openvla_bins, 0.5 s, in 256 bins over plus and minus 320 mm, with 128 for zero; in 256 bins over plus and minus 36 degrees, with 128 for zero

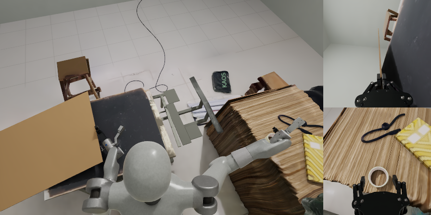R 748 165 1195, 55 0 83, 61 68 -41, 70. L -452 138 1327, -63 -64 43, 15 45 88, 5. Camera 1304, 2 -52 -86

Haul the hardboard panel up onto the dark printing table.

128 128 128 128 128 128 255 137 125 130 128 127 134 0
